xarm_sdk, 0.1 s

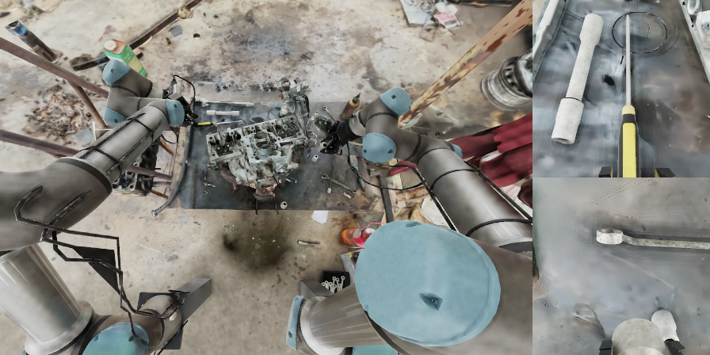R 623 -274 78, 4 34 -94, -99 13 1, 38. L 748 269 54, 6 -48 -88, -99 -13 0, 32. Camera 256 -36 792, 31 -1 -95, 2 -100 2
right.set_servo_cartesian([623.3, -274.4, 77.7, 179.5, 20.1, -97.8])
right.set_gripper_position(366)
left.set_servo_cartesian([748.2, 268.9, 53.6, 179.9, -28.8, -82.3])
left.set_gripper_position(315)

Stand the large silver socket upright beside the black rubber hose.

right.set_servo_cartesian([559.3, -255.1, 136.5, 180.0, 20.2, -111.2])
right.set_gripper_position(0)
left.set_servo_cartesian([744.2, 271.8, 103.7, 180.0, -28.8, -82.3])
left.set_gripper_position(706)
